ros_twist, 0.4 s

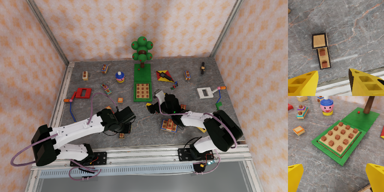R 313 -88 94, 71 53 -46, 59 -80 0, 93. L 137 101 109, 23 -13 -96, -18 -98 9, 44. Camera -175 4 956, 52 -3 -85, -5 -100 0

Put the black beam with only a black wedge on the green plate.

right_twist: {linear: {x: 0.000, y: 0.000, z: 0.000}, angular: {x: 0.00, y: 0.00, z: 0.00}}
right_gripper: {position: 0.093}
left_twist: {linear: {x: -0.001, y: 0.007, z: -0.031}, angular: {x: 0.04, y: -0.02, z: 0.05}}
left_gripper: {position: 0.043}
